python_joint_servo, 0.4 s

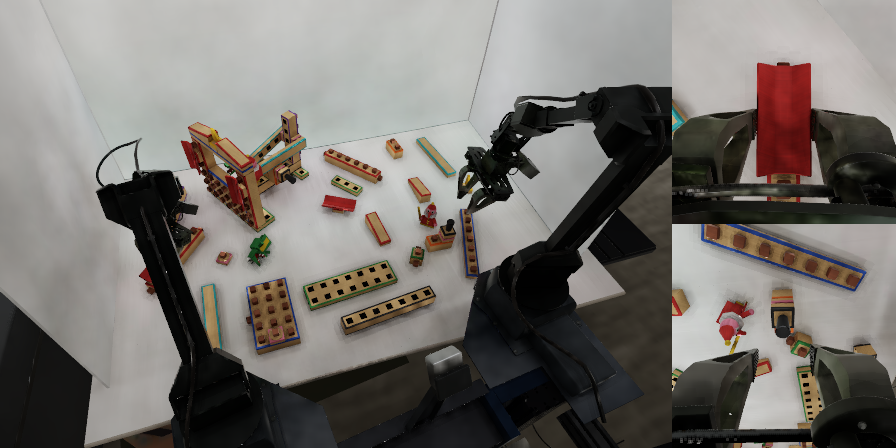R joints -24 -7 46 20 56 66, 250 -328 160, 5 26 -96, -98 21 1, 43. L joints 2 46 -11 20 74 37, 435 385 58, -32 33 -89, 70 71 2, 43. Camera -220 190 828, 60 -24 -76, -38 -92 -1
right.servo_j([-0.421, -0.127, 0.799, 0.343, 0.969, 1.151])
right.gripper.move(0.043)
left.servo_j([0.040, 0.797, -0.187, 0.356, 1.300, 0.650])
left.gripper.move(0.043)

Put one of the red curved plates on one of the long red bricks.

left.servo_j([0.040, 0.795, -0.181, 0.356, 1.298, 0.650])
left.gripper.move(0.056)
